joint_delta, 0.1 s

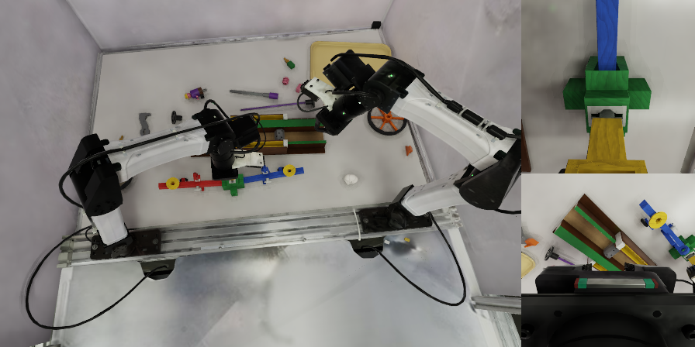R joints 41 82 80 -67 -3 0, 233 -186 221, 23 28 -93, -67 74 5, 39. L joints -63 110 89 -71 0 26, 164 85 109, 0 3 -100, -100 -2 0, 37. Camera -145 5 885, 36 -2 -93, -9 -100 -2

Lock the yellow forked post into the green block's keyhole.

R500500500500500500501 L500495491508503505463
